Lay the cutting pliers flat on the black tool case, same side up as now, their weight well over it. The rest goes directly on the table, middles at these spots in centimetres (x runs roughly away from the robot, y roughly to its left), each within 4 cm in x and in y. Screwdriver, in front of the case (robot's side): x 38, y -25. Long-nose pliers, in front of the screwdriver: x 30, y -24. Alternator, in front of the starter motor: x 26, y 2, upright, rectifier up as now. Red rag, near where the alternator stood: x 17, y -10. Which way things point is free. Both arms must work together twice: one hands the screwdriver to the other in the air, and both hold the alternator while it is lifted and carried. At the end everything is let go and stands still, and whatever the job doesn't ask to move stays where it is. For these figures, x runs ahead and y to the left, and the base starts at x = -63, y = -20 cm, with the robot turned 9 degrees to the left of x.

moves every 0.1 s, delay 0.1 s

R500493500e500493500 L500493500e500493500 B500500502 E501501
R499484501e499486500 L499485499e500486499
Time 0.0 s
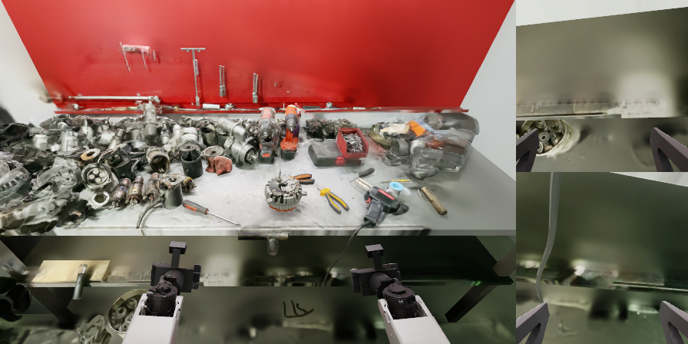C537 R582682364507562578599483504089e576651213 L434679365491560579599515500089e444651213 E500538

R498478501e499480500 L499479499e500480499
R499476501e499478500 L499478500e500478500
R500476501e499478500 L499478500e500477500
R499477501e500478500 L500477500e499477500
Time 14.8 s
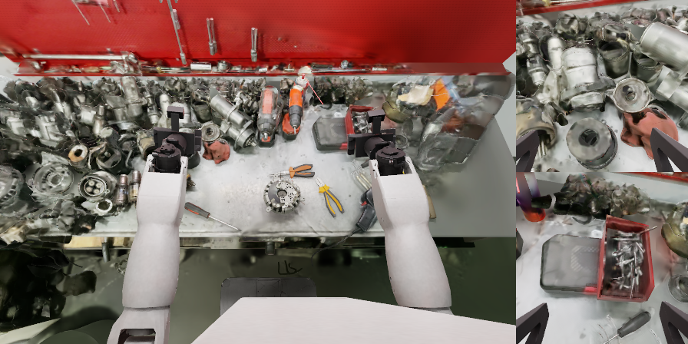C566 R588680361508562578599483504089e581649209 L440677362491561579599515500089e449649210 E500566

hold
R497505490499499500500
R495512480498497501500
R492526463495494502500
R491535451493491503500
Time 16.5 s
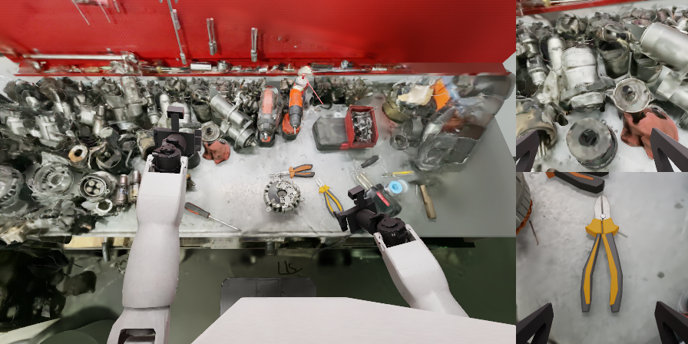C566 R576716309473579555590501543082e601639176 L440677362491561579599515500089e449649210 E500566

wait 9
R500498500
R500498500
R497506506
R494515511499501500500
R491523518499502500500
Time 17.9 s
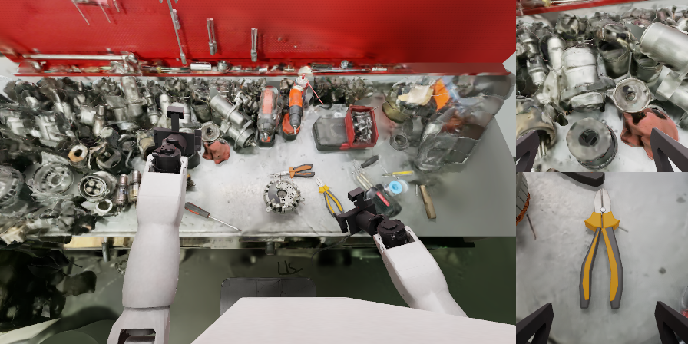C566 R576719308474580554590500543082e601640177 L440677362491561579599515500089e449649210 E500566

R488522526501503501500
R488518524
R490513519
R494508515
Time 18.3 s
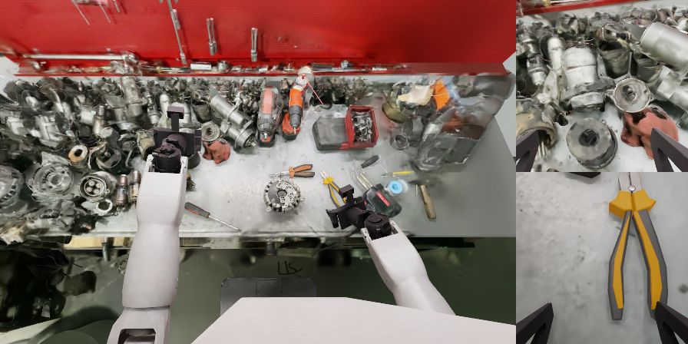C566 R573728314475580555591501541082e596643184 L440677362491561579599515500089e449649210 E500566

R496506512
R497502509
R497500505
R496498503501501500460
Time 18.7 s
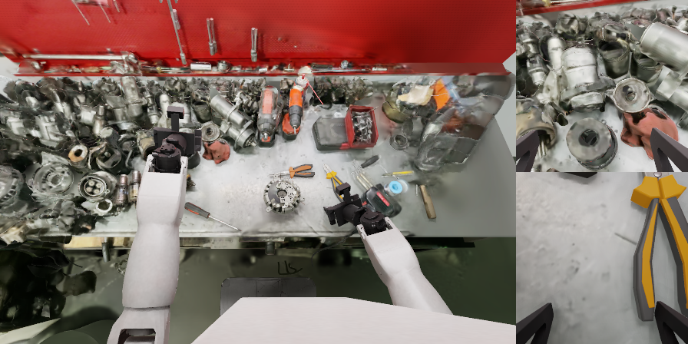C566 R572733317475580555591501541082e594645188 L440677362491561579599515500089e449649210 E500566

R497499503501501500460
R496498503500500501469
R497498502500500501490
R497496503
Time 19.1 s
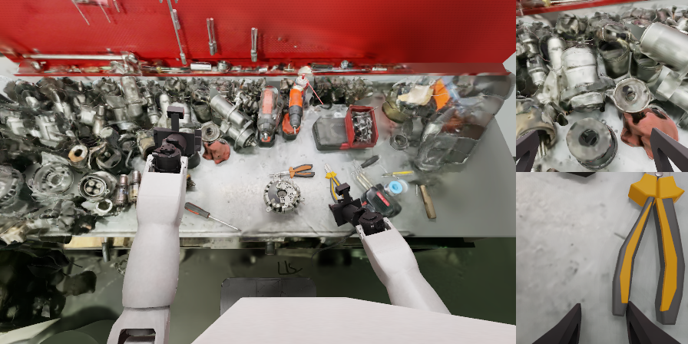C566 R572733317476580555592500540036e594645188 L440677362491561579599515500089e449649210 E500566

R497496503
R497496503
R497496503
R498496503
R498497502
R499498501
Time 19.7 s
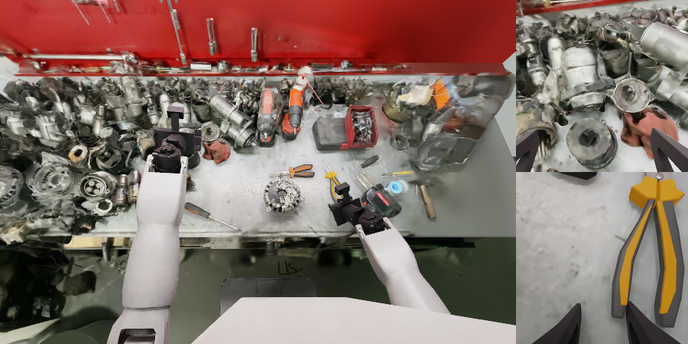C566 R572733318476579556592500540036e594645189 L440677362491561579599515500089e449649210 E500566

hold
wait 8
R500498500500500500522
R500498499500500500522
R501497499500500500512
